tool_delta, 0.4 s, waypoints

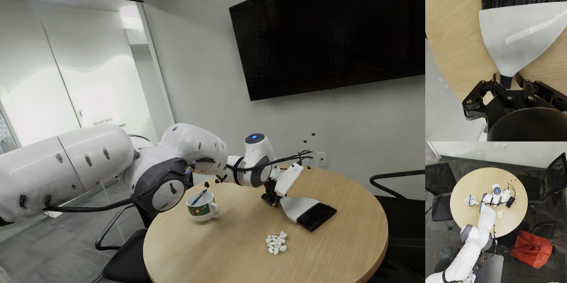R 159 538 911, 20 92 35, -76 37 -54, 59. Camera 560, -6 25 97, 97 23 0

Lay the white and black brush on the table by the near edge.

R498501499499499500501
